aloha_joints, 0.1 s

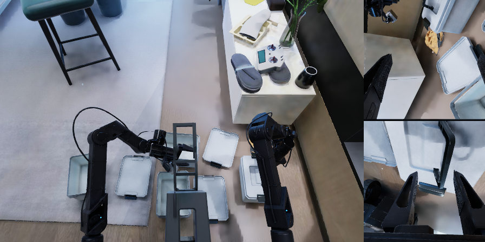R joints -43 80 -67 32 51 -32, 267 -419 218, -21 24 -95, -5 -97 -24, 42. L joints -51 89 -59 -18 -22 148, 282 -29 311, -11 -93 -35, -30 36 -88, 92. Camera -119 7 1291, 53 0 -85, -3 -100 -2
[-0.887, 1.554, -1.032, -0.307, -0.376, 2.584, 0.99, -0.752, 1.397, -1.165, 0.564, 0.882, -0.552, 0.45]

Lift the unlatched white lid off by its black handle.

[-0.887, 1.554, -1.032, -0.307, -0.376, 2.584, 1.00, -0.752, 1.402, -1.160, 0.560, 0.883, -0.552, 0.46]
